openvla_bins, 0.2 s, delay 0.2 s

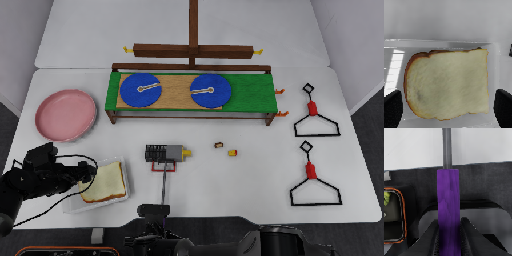R -89 305 743, -1 25 97, 100 3 0, 18. L -310 132 733, 18 7 98, 92 -36 -15, 80. Camera 849, 2 -45 -89

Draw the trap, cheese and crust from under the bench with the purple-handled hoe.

128 128 128 128 128 128 0 128 128 128 128 128 128 205
